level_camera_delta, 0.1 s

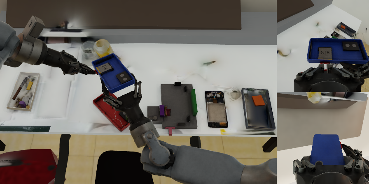R -78 725 537, -46 -27 85, -88 3 -47, 84. L -148 734 552, 72 68 14, 44 -29 -85, 8. Camera 965, 0 84 54, 100 0 0

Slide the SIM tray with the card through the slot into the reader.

R499499499500500500458 L507502505500500500499
